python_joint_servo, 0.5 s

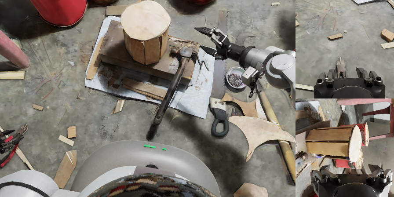R joints 12 38 -72 84 -25 23 6, 575 -54 378, 38 82 -42, 18 38 91, 95. L joints 96 -44 -41 -44 -25 -22 51, 128 598 46, 52 -28 -81, -41 -91 5, 50. Camera 118 19 1265, 23 5 -97, 22 -98 0
right.servo_j([0.216, 0.670, -1.251, 1.467, -0.435, 0.410, 0.099])
right.gripper.move(0.095)
left.servo_j([1.670, -0.770, -0.719, -0.766, -0.430, -0.385, 0.885])
left.gripper.move(0.050)

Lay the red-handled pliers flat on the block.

right.gripper.move(0.096)
left.servo_j([1.641, -0.781, -0.735, -0.687, -0.464, -0.426, 0.923])
left.gripper.move(0.051)
